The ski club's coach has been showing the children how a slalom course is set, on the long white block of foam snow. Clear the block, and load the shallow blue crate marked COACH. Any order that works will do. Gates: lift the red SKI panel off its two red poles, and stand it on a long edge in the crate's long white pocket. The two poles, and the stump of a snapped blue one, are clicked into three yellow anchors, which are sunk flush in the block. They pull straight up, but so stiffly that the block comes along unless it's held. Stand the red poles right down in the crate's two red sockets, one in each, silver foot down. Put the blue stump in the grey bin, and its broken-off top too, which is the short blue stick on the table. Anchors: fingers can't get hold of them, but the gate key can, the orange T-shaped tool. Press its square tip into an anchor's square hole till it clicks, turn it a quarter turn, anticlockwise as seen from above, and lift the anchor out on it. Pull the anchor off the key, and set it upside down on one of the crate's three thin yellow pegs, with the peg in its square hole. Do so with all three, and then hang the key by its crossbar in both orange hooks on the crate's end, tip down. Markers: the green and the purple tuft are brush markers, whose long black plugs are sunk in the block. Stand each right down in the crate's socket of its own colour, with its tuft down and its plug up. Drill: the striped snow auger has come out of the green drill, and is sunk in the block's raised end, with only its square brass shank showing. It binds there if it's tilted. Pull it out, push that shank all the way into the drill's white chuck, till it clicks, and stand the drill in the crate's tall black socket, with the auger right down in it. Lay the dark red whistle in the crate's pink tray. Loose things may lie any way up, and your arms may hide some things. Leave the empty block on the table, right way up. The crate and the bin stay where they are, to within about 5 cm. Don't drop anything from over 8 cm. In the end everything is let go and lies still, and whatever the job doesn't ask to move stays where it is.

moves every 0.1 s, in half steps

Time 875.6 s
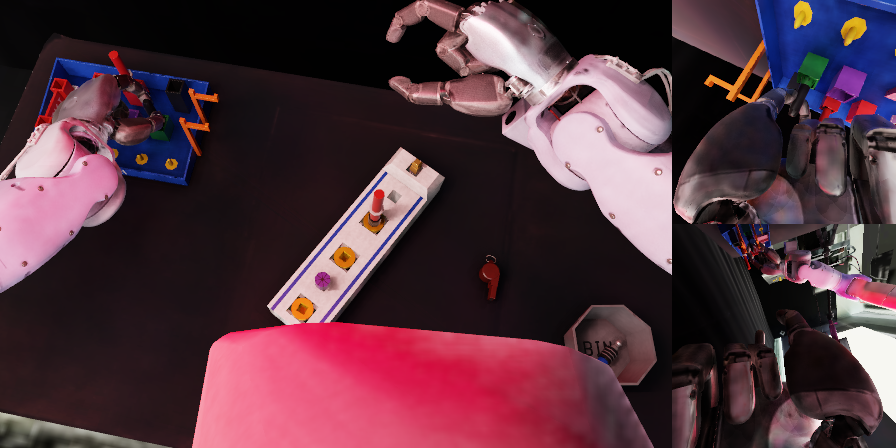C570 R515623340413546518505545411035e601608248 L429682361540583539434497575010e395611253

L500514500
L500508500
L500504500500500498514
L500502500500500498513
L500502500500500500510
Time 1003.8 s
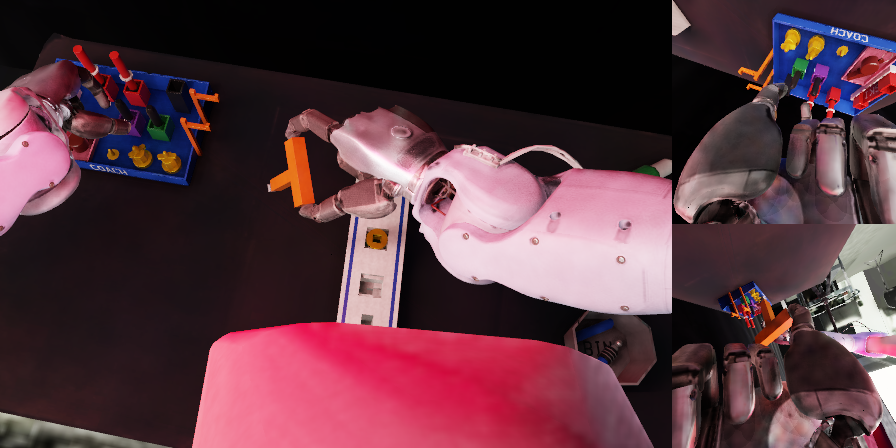C570 R492646316442581510511520403073e586571260 L422664348525595521432501574034e385592247

R564574479471534455490e464444502
R578566478475534454490e466448498
R582554479479532456490e468454497
R576540480484526462490e471462495
R563526483491518471490e479472496
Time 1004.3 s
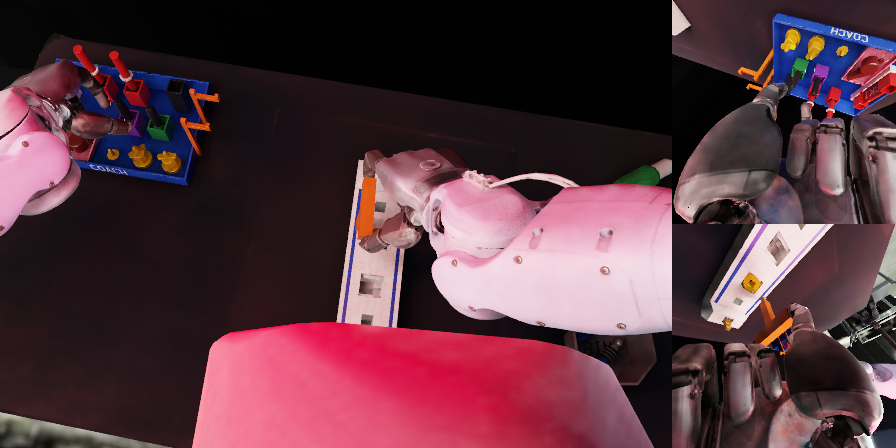C570 R512661311480598504487501401073e578559260 L422664348525595521432501574035e385592247

R539514488494510483490e490484497
R513504495497504494490e496494498
hold
hold
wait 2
R500504500
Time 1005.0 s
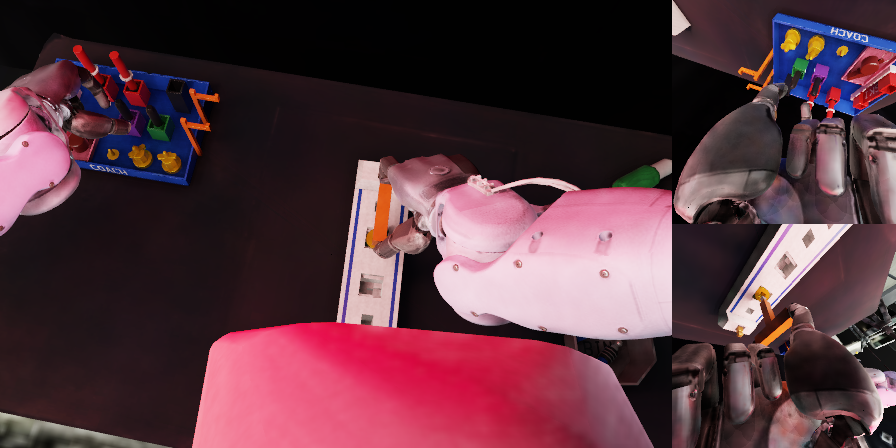C570 R515662310485599503483500401073e577557260 L422664348525595521432501574035e385592247

R500506500
R500508498e470486503
R500506500e464480502
R498504500
R498506500
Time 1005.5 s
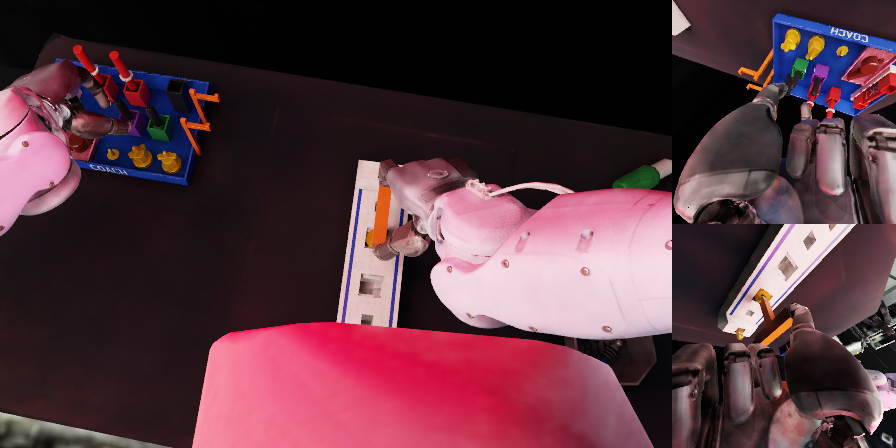C570 R515664310485599502483500401073e572555260 L422664348525595521432501574035e385592247

R500508500
R500508502e476492503
R500506502e472490503
R498506500
R500508500
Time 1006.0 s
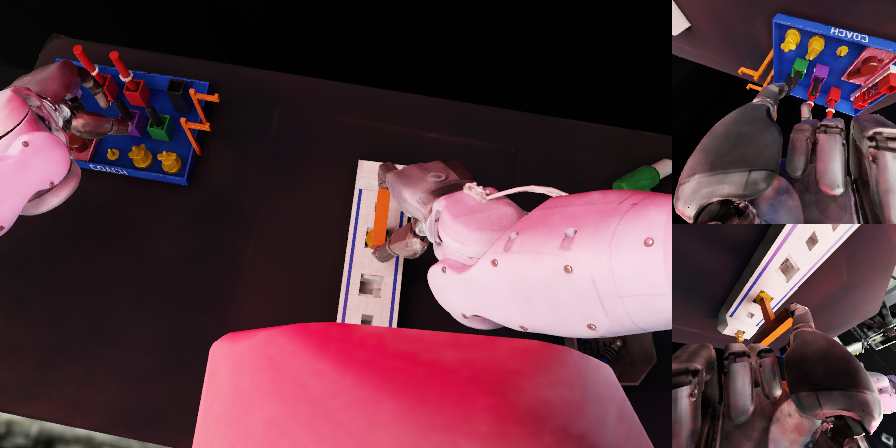C570 R515666310485599502483500401073e569555261 L422664348525595521432501574035e385592247

R500508500
R500506500
R500508500
R500508500e486500503
R500508500e486500503
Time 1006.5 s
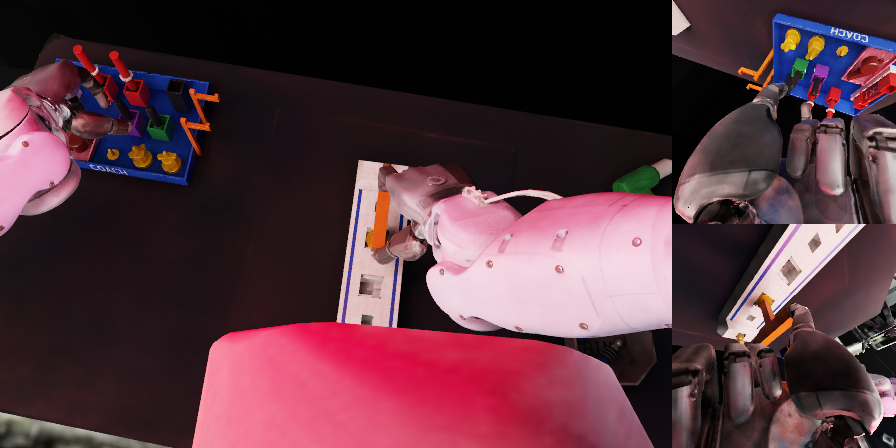C570 R515668310485599502483500401073e567556262 L422664348525595521432501574035e385592247

R500506500
R500504500
R500504500
R500500500
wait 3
R500502502500484500490
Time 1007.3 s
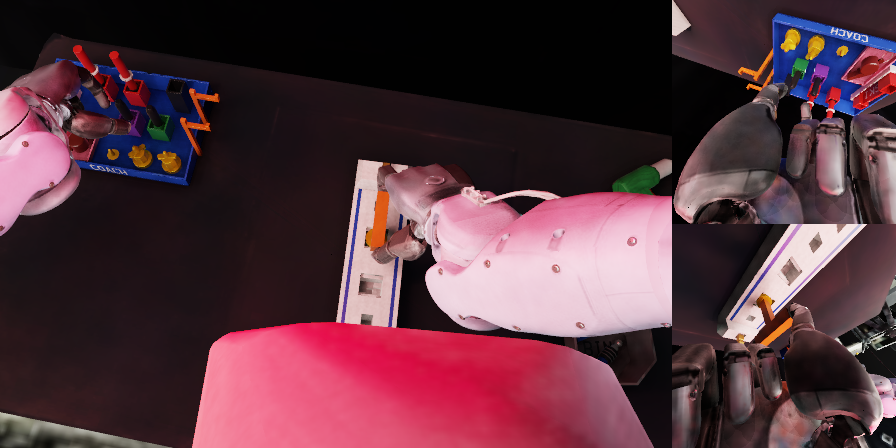C570 R515668310484599502486500401073e567556262 L422664348525595521432501574035e385592247

R500502504500470500490
R502500504500466500490
R504500504500464500490
R502502504500464500490e524512499
R500502504500466500490e524516501
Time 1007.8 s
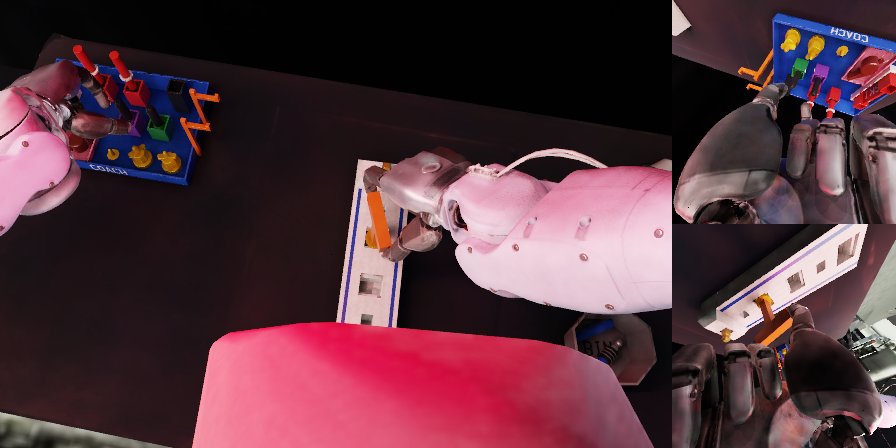C570 R515668311484599498519501402073e570557262 L422664348525595521432501574035e385592247

R502500504500466500490
R502500504500464500490
R501502506500464500490
R499502506500464500490
R498500504500466500490
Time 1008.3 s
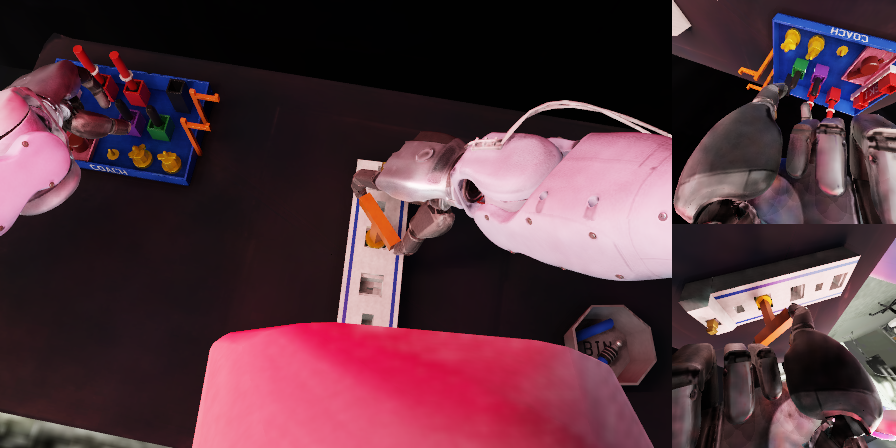C570 R514668312486599492550501414073e571561263 L422664348525595521432501574035e385592247

R500500504500466500490e509522507
R498502504500464500490e511526507
R498502504500464500490
R498500502500464500490
R498500502500464500490
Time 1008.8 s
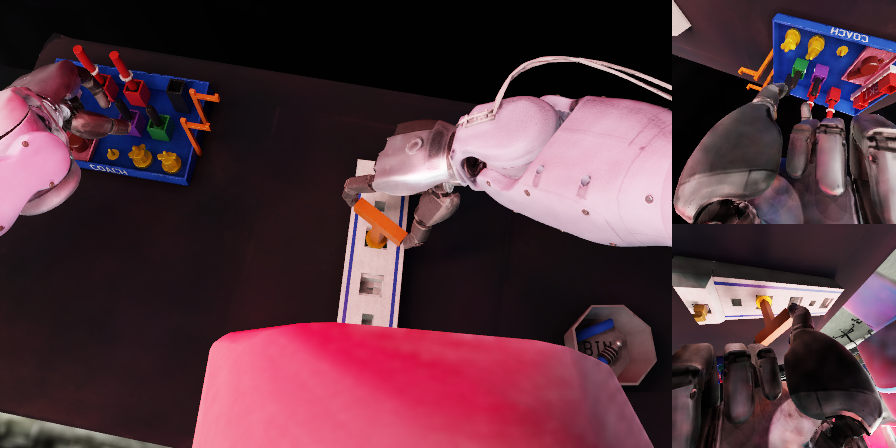C570 R514668313489599488576500435073e571566265 L422664348525595521432501574035e385592247

R496502504500464500490e503534510
R496502502500464500490e505538510
R500502502500482500514
R500500500500496500510
R500500500500500500510
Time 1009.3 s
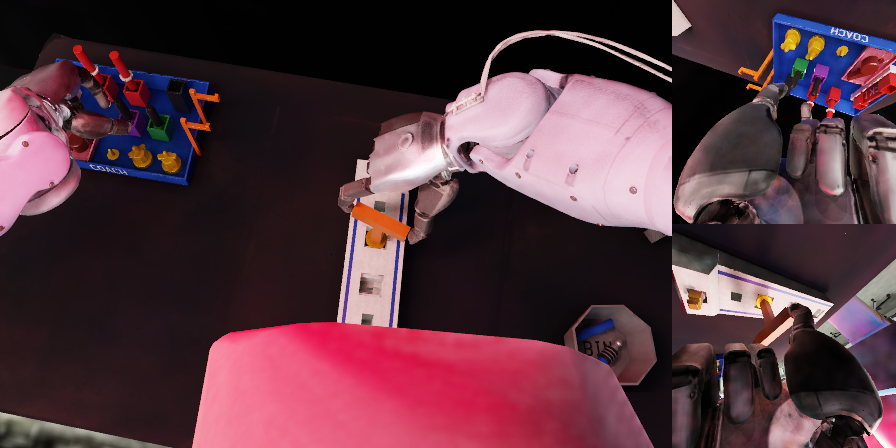C570 R514668314492599486587501451077e571571266 L422664348525595521432501574035e385592247

hold
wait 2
R500484500502502500500
R500468500504504500500
R500460502504502498511
R500458500504500496511e519476488
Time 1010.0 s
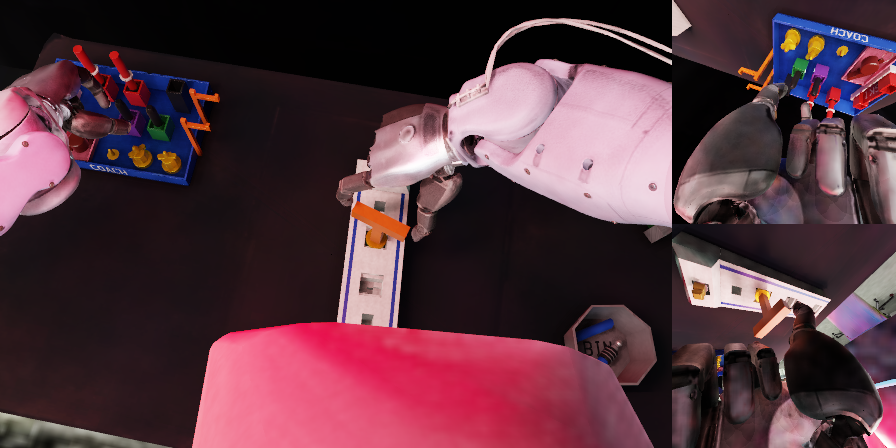C570 R514662313493599489586500450085e572567265 L422664348525595521432501574035e385592247

R500476500502500498506e517490492
R500494502
hold
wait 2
R491504495499504506500e510508499
R468512483492518523500e536534498
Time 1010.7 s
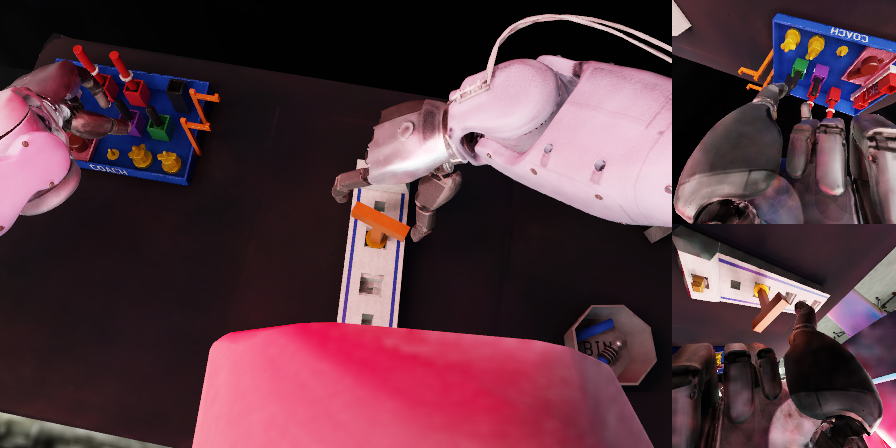C570 R512661312488599488584503447087e577568263 L422664348525595521432501574035e385592247

R447518474486536540500e566566493
R445510474479550551500e588590478
R462496488476564553500e600602459
R497486506475572549500e600600441
R532482519476572541500e593588426
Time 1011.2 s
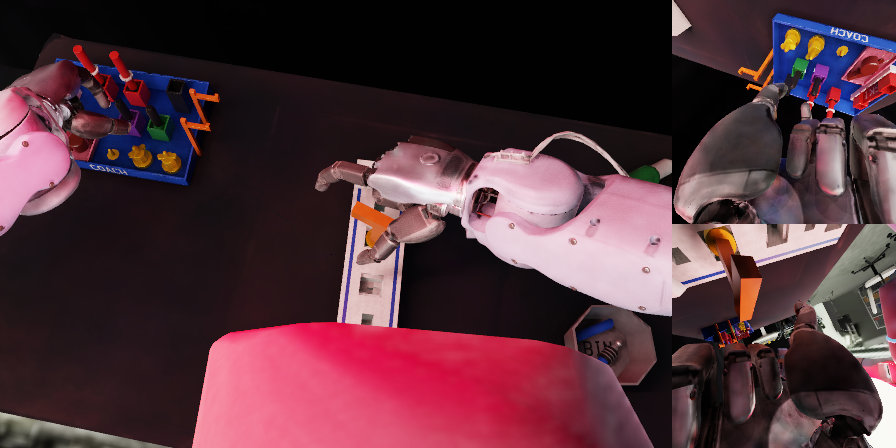C570 R504660310441580491538518409087e598590255 L422664348525595521432501574035e385592247

R557486522477564529500e576570421
R562490519482552518500e557548432
R545496511489532509500e534524456
R521500504496512502500e512508483
hold
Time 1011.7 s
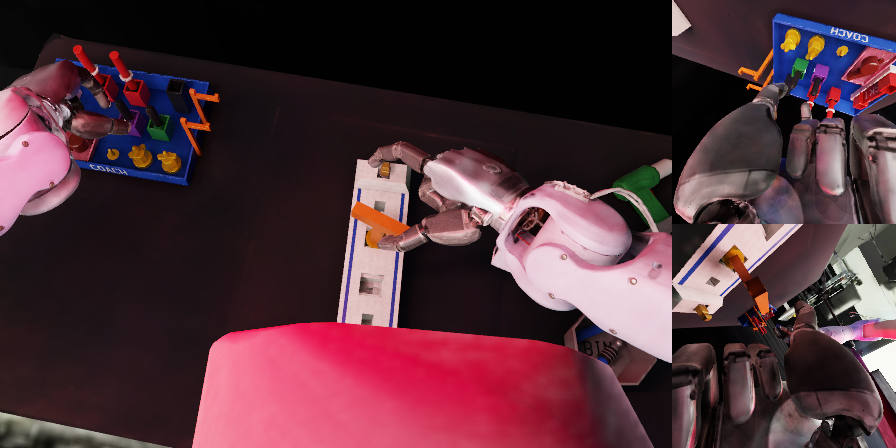C570 R514659313431572503506510401087e609601242 L422664348525595521432501574035e385592247

hold
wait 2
R496500498500502504500e500506498
R486502498501506510500e498520496
R474502497502510518500e495540492
R467502495503516526500e492556485
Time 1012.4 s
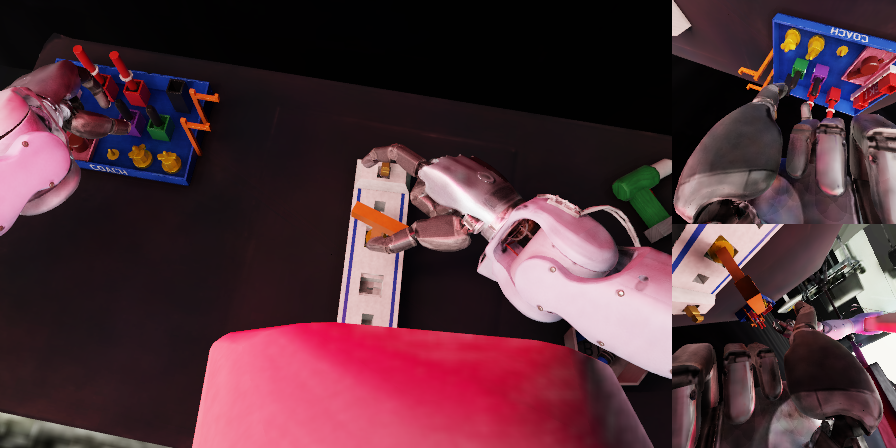C570 R510659313424564508499511401087e609607240 L422664348525595521432501574035e385592247

R469504495503524530500e489566477
R477504496502530534500e489570469
R490502497500534534500e488570463
R504504498497536532500e487566457
R516508498497534528500e487558453
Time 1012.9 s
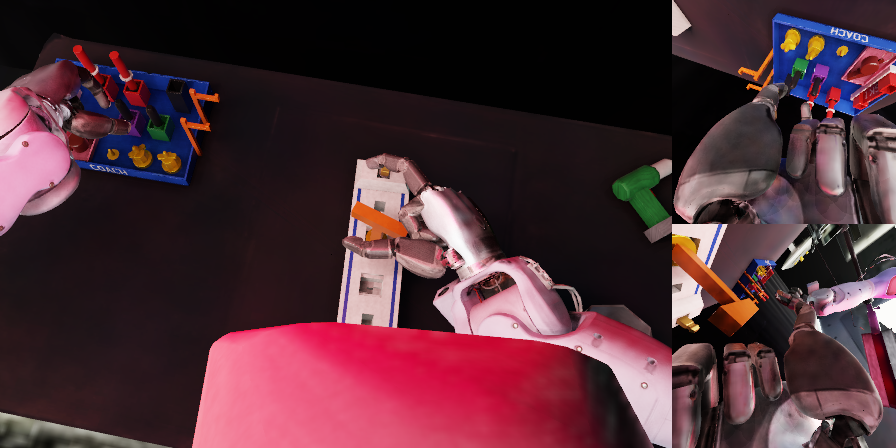C570 R508660312415540533466507406087e606624232 L422664348525595521432501574035e385592247

R522510498497532525500e489548457
R522510496496526519500e492534465
R514506497497514510500e496520478
R506502499e499506492
hold
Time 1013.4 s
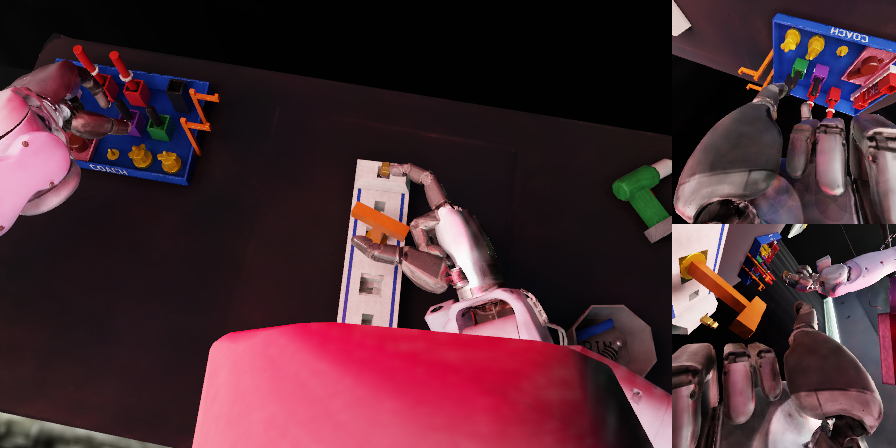C570 R512662311417531546452500412088e604631225 L422664348525595521432501574035e385592247

hold
hold
hold
R500502500500500500460
R500508500500500500460
R500510502500500500466
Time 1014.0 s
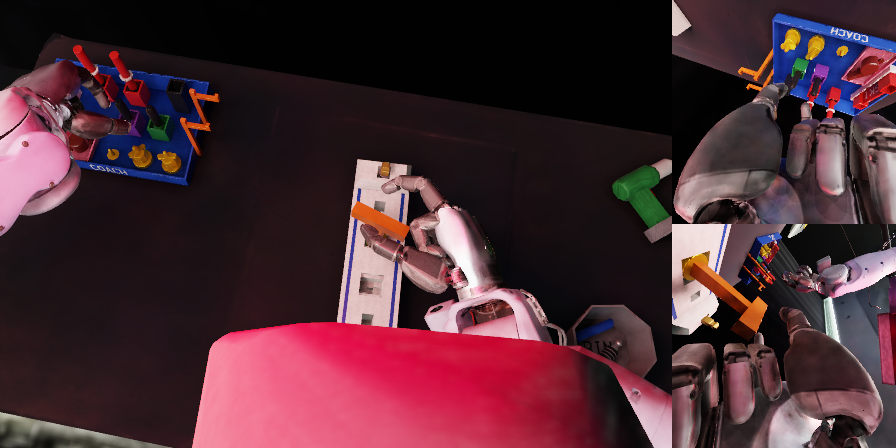C570 R512662312417531546452500412042e604631225 L422664348525595521432501574035e385592247

R498510500498498500486e492518485
R498518500498498500494e488524481
R500528498
R500528498
R500528500
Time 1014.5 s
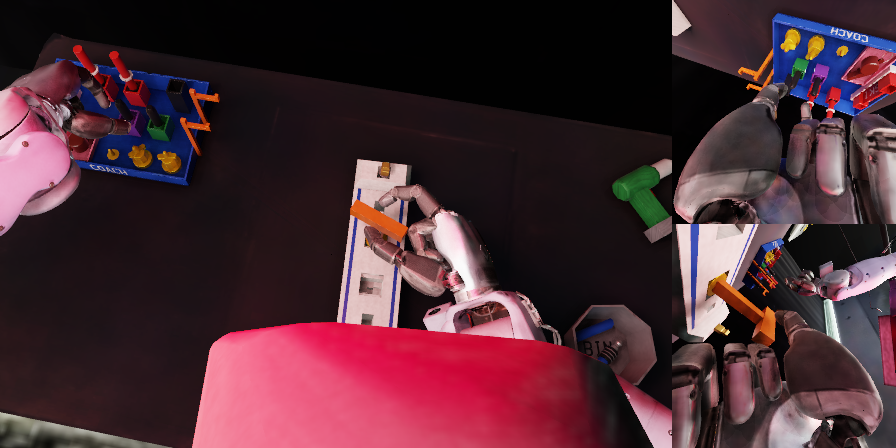C570 R512668312416531545453499412031e601635222 L422664348525595521432501574035e385592247

R500530500
R498530500e482524484
R498526500e482524482
R498520498500500500495
R500512498500500500495
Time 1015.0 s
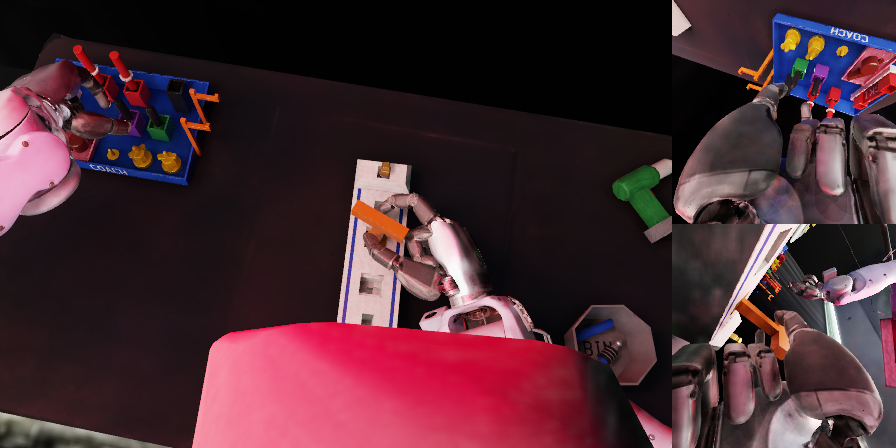C570 R512674312416531545453499412028e598639220 L422664348525595521432501574035e385592247

R500506498500500500472
R500502500500500500474
R500500500500500500492
R500500500500500500492
R500502500500500500492
R500502500500486500492
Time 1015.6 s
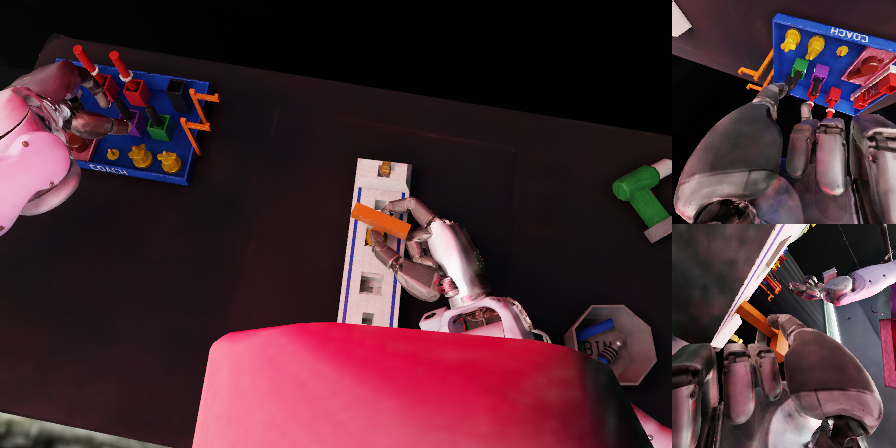C570 R511675312415531543455499411010e598639220 L422664348525595521432501574035e385592247

R500500500500472500492
R502500500500468500492
R502502500500468500492
R502502500500468500492
R502500500500468500492
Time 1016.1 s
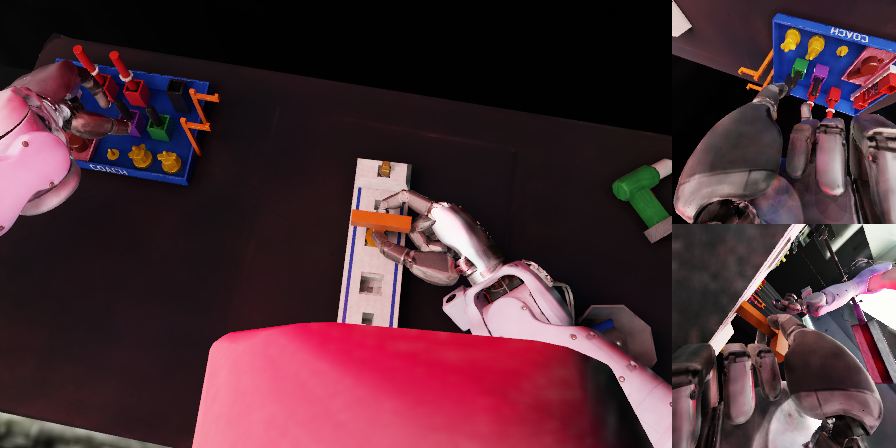C570 R512675311406530516483500401010e599636224 L422664348525595521432501574035e385592247

R500496500500484500492
R500492502500502500492
R500484500500508500492
R500478500500508500492
R500446500
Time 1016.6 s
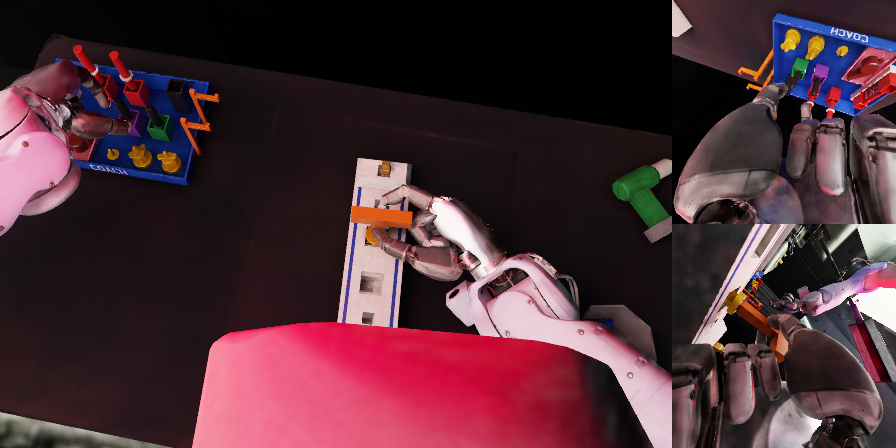C570 R511669312406530517482499402010e601635225 L422664348525595521432501574035e385592247

R500416500
R502446502
R502488500
hold
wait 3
R495486511499504506492e494504503
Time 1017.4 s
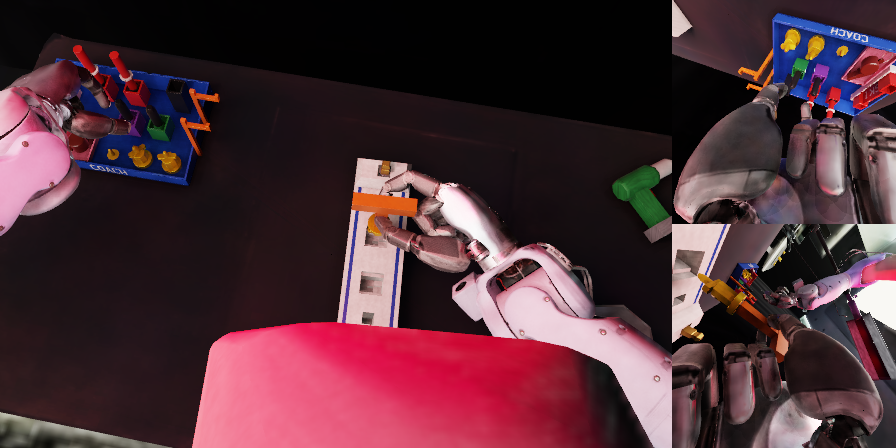C570 R511660312406530517482499402010e603632224 L422664348525595521432501574035e385592247

R486448540499514524492e477518511
R480406573495528549492e456536517
R488386594489538566492e436546521
R504386598482542574492e424550520
R522406592476540577492e417546515
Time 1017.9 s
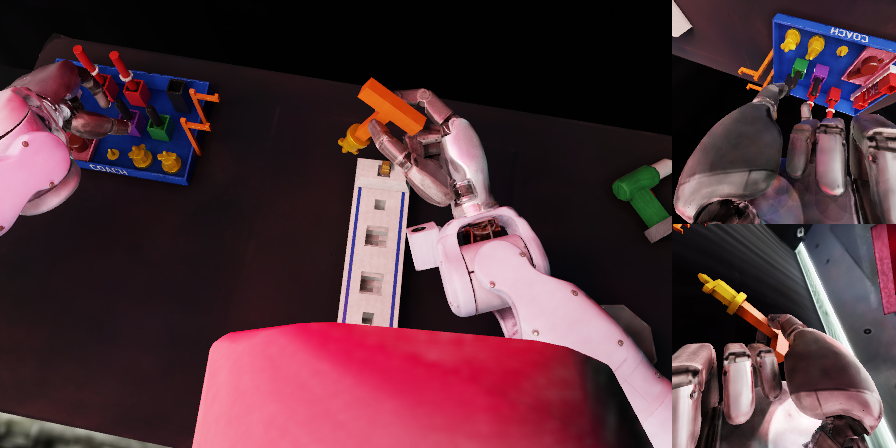C570 R511635333413483546460472413010e590641228 L422664348525595521432501574035e385592247

R535436579473536571492e421540511
R534464559476528557492e436528507
R522484532486516536492e460516504
R507496511495506513492e484506502
hold
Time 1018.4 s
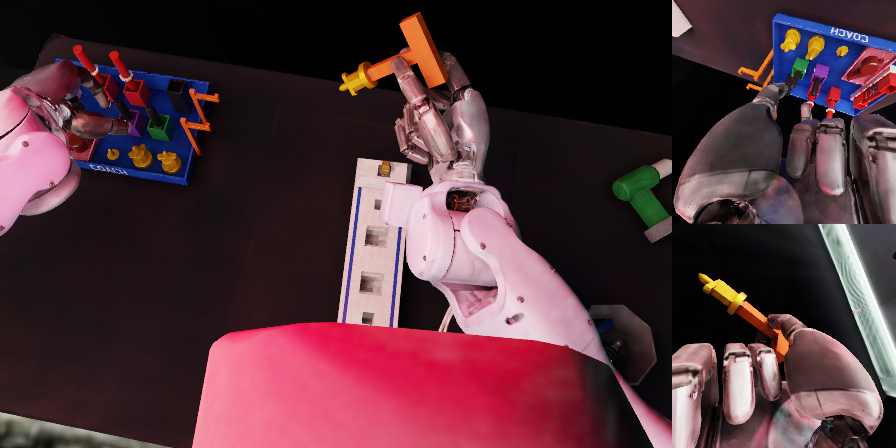C570 R517628344432463563461446426010e578647230 L422664348525595521432501574035e385592246

hold
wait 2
L509498493503500494500e495502490
L532490476508502477500e485504471
L548476461512502462500e477504452
L548458457518502460500e474498444
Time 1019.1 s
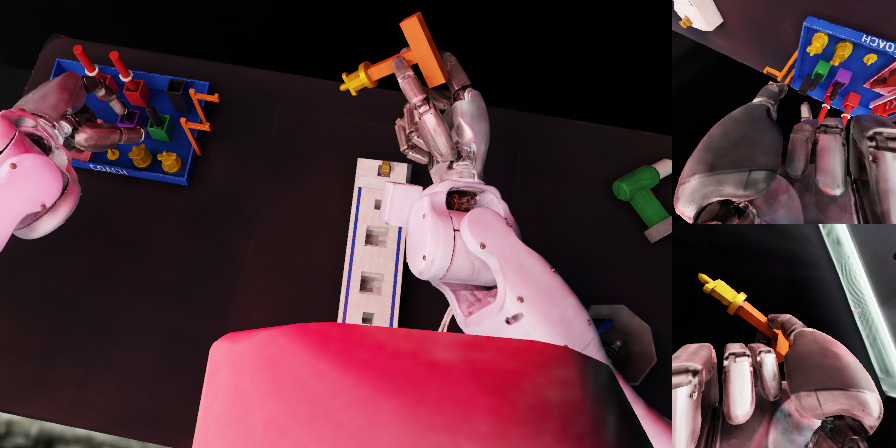C570 R517628344432463563460446426010e578647230 L430660342543586528435509575035e383593241

L536452460516500466500e478492448
L519466474512500479500e486492465
L505486489505500493500e495496487
hold
hold
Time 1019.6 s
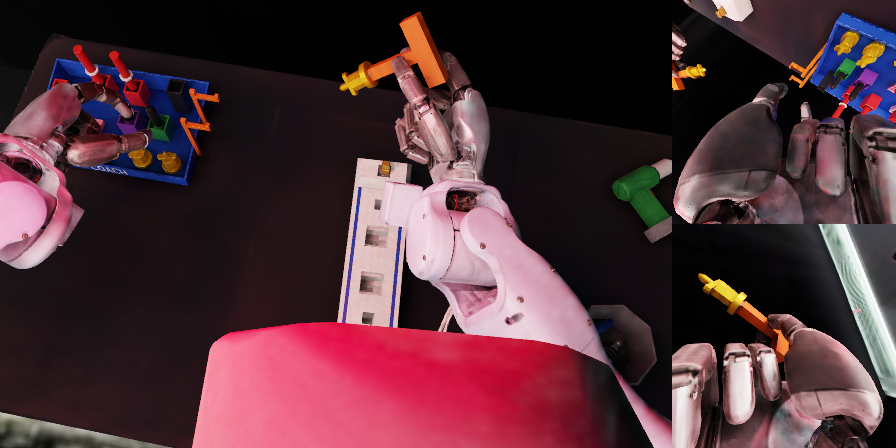C570 R517628344432463563460446426010e578647230 L434654338554577533436512576035e380592235

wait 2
L510504501498502496500e503504506
L543512505495510488500e508516519
L587518509493520475500e518534536
L626522509490526461500e529552547
L657518503486530447500e542570554
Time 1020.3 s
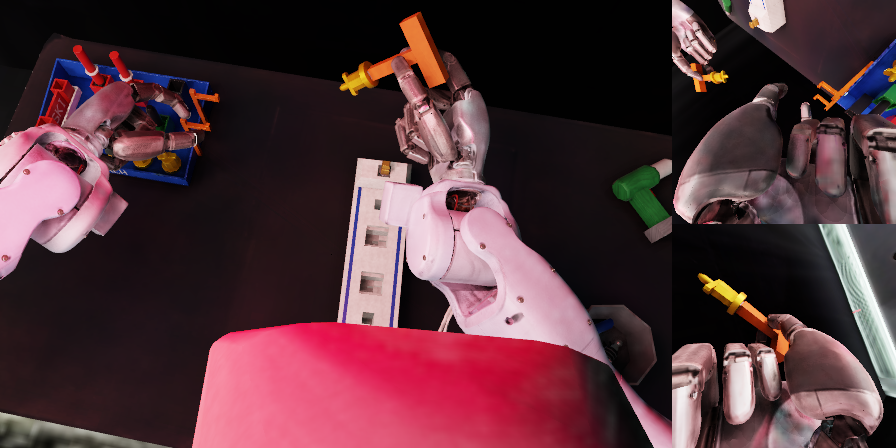C570 R517628344432463563460446426010e578647230 L455658340575564519453530583035e385601242

L676506495485532433500e556584552
L680490491484528421500e567594545
L672470488484522411500e580602536
L648452490484514403500e590604518
L608446496483504399500e595602504
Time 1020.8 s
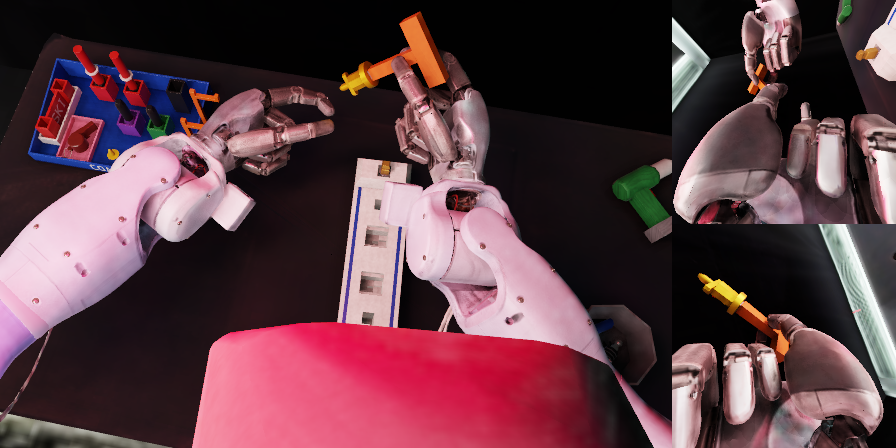C570 R517628344432463563460446426010e578647230 L497650338599490497508558581035e405625251

L567450505483492399500e597592490
L529466511482484405500e594580480
L501484512483480417500e588566472
L485502510485478431500e573550472
L479512506486480449500e554534476
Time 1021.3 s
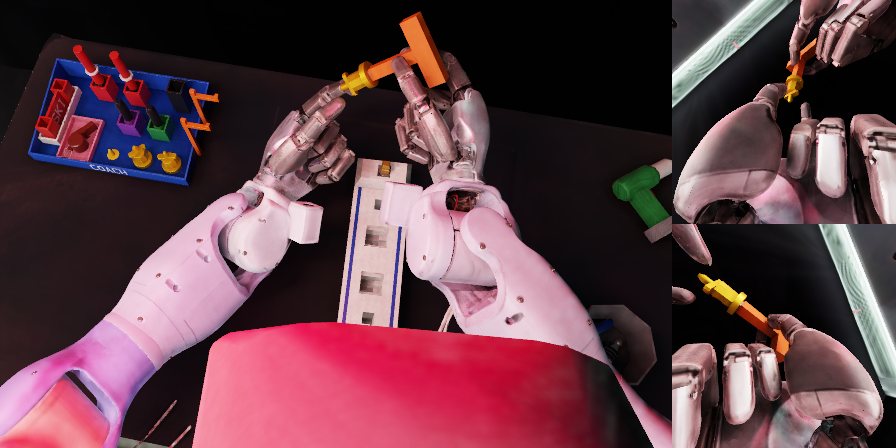C570 R517628344432463563460446426010e578647230 L500645341564425518538551578035e426643246

L486510503491486471500e531518485
L494504501497494490500e511506493
hold
hold
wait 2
L513480505
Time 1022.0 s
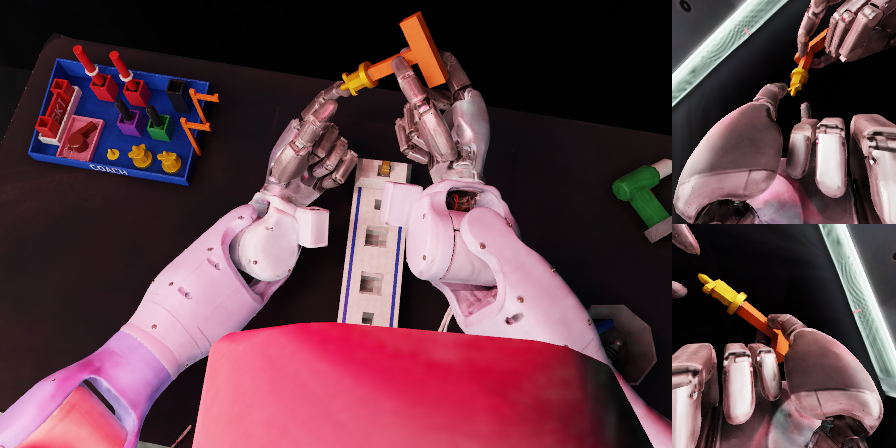C570 R517628344432463563460446426010e578647230 L499645342557421522539549578035e430645244

L525460509500500498500
L523464510
L517476508
L511486507500500500494e515508494
L506490503500500500494e517510490
